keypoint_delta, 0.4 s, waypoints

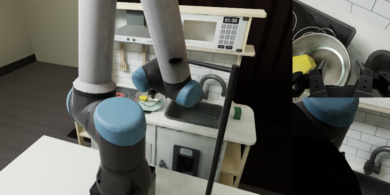R 62 469 848, -11 85 52, 98 2 18, 49. Camera 520, 0 49 87, 100 -1 0

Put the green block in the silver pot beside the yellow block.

R596450466515530429506540383
